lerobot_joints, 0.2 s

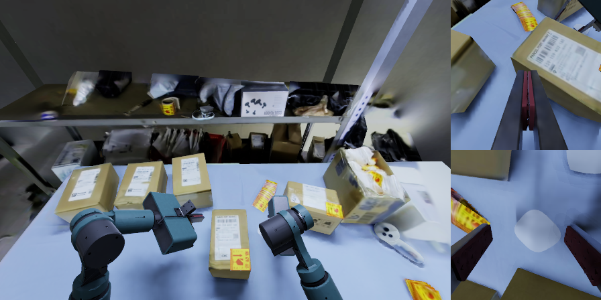R joints 120 -125 61 88 -32 -102 -64, 493 -156 38, 35 0 -94, -94 0 -35, 66. L joints -91 -119 143 -135 18 104 24, 469 82 151, 40 -59 -70, -82 -57 1, 0. Base. Camera 206 3 665, 74 0 -68, 1 -100 0
{"right_j1.pos": 119.7, "right_j2.pos": -124.7, "right_j3.pos": 60.8, "right_j4.pos": 88.0, "right_j5.pos": -31.6, "right_j6.pos": -102.4, "right_j7.pos": -64.3, "right_grip.pos": 76, "left_j1.pos": -91.0, "left_j2.pos": -119.4, "left_j3.pos": 143.1, "left_j4.pos": -135.3, "left_j5.pos": 17.6, "left_j6.pos": 104.2, "left_j7.pos": 23.5, "left_grip.pos": 0, "forward.pos": 0.0, "left.pos": 0.0, "turn_left.pos": 0.0}

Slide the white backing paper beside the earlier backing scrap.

{"right_j1.pos": 120.9, "right_j2.pos": -124.8, "right_j3.pos": 61.4, "right_j4.pos": 86.6, "right_j5.pos": -31.2, "right_j6.pos": -102.1, "right_j7.pos": -63.9, "right_grip.pos": 77, "left_j1.pos": -91.0, "left_j2.pos": -119.4, "left_j3.pos": 143.1, "left_j4.pos": -135.3, "left_j5.pos": 17.6, "left_j6.pos": 104.2, "left_j7.pos": 23.5, "left_grip.pos": 0, "forward.pos": 0.0, "left.pos": 0.0, "turn_left.pos": 0.0}
